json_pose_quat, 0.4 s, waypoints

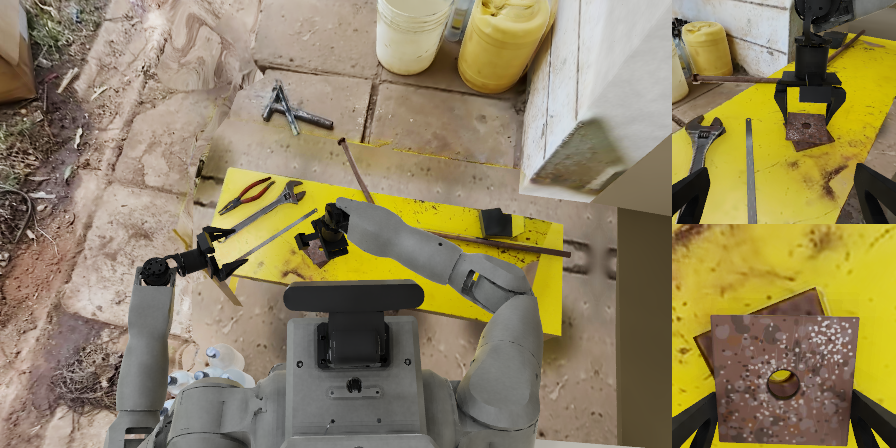R 486 55 23, -7 21 -98, 93 36 0, 80. L 432 283 176, 41 -88 -25, -91 -42 -1, 89. Camera -1 21 1383, 38 0 -93, -1 -100 -1
{"right": {"position": [0.486, 0.055, 0.023], "rotation": [0.090, -0.563, -0.819, -0.064], "gripper": 0.080}, "left": {"position": [0.432, 0.283, 0.176], "rotation": [0.327, 0.665, -0.428, 0.517], "gripper": 0.089}}

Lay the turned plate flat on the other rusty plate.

{"right": {"position": [0.483, 0.057, 0.021], "rotation": [0.094, -0.559, -0.822, -0.062], "gripper": 0.064}, "left": {"position": [0.432, 0.284, 0.175], "rotation": [0.326, 0.666, -0.428, 0.516], "gripper": 0.090}}
